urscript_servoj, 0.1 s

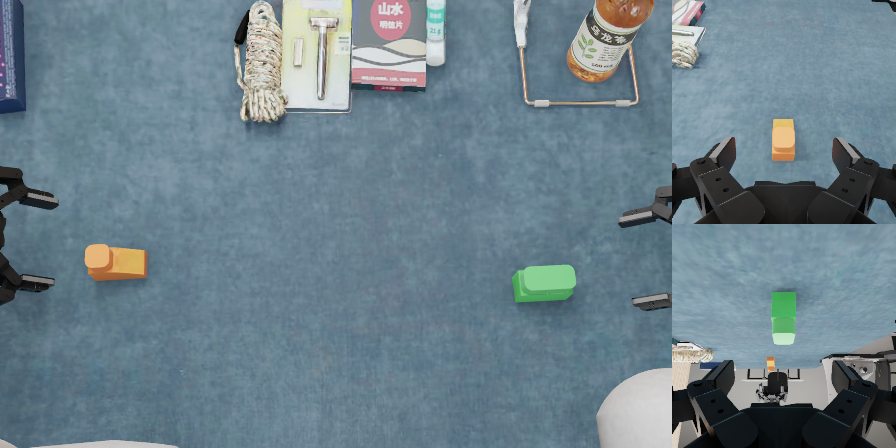R joints -73 12 33 -149 35 108 -25, 280 -295 107, -8 86 -50, -100 -9 0, 85. L joints 6 0 36 -154 -38 116 112, 284 352 115, 5 -71 -70, -100 -8 1, 85. Camera 24 27 1001, 31 1 -95, 2 -100 0
servoj([-1.2778, 0.2056, 0.5758, -2.6092, 0.6104, 1.8900, -0.4372]) # right
rq_move(1) # right
servoj([0.1070, 0.0016, 0.6288, -2.6792, -0.6698, 2.0219, 1.9526]) # left
rq_move(1) # left

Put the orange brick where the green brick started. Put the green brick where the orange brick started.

halt
